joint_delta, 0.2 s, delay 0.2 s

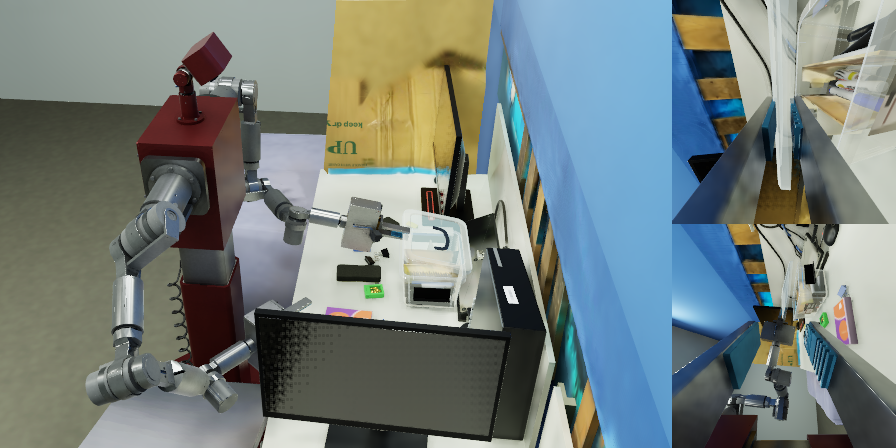R joints 132 -23 -20 105 -121 -52 77, 297 -223 181, 64 77 0, 0 0 -100, 40. L joints -89 -102 149 -86 82 63 12, 524 124 181, 98 3 -19, -19 -1 -98, 12. Camera 503 -1498 1314, -9 82 -56, 99 10 0

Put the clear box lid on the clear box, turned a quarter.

R500500500500500500500501 L500503499517508496478488
